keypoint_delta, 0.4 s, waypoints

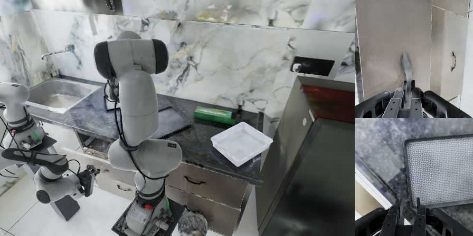R -239 740 989, 5 100 8, 88 -8 46, 30. L -494 995 782, 32 51 80, -19 86 -48, 12. Camera 896, 0 60 80, 100 1 0

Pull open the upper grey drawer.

R472562532499501487504501497 L468502421498486510494506498
